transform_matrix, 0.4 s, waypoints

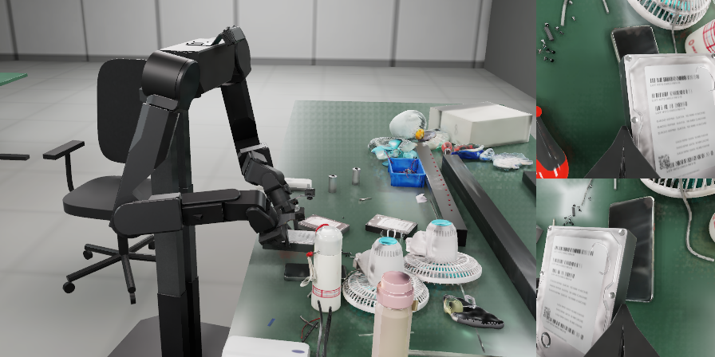R 402 -129 99, 40 39 -83, 25 -92 -31, 0. L 397 -17 90, 49 -30 -82, -6 -95 31, 0. Base. Camera 789 -1529 828, -28 90 -34, 95 30 0
right matrix: 0.883 0.247 0.400 0.402 0.080 -0.918 0.389 -0.129 0.463 -0.311 -0.830 0.099; gripper: 0.000
left matrix: 0.869 -0.061 0.490 0.397 0.101 -0.949 -0.298 -0.017 0.484 0.309 -0.819 0.090; gripper: 0.000
base: 0.000 0.000 0.000

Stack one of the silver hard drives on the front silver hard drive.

right matrix: 0.884 0.249 0.395 0.401 0.082 -0.915 0.394 -0.127 0.460 -0.316 -0.830 0.099
left matrix: 0.870 -0.064 0.488 0.396 0.101 -0.947 -0.304 -0.018 0.482 0.313 -0.818 0.091
base: 0.006 0.019 -0.012
